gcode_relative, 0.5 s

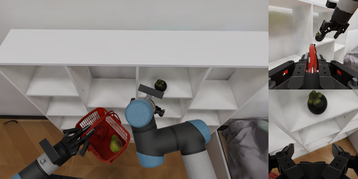R 496 -56 298, 52 -18 -84, -38 -93 -4, 79. L 378 190 302, 71 -70 -6, -70 -71 0, 15. Camera 142 3 971, 55 1 -84, 1 -100 0

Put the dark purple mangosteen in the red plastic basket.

T1 G91 G1 X29.7 Y-18.1 Z0.2 A0.6 B-3.0 C-5.9 S79.6
T2 G91 G1 X0.0 Y0.0 Z0.0 A0.0 B0.0 C0.0 S0.0
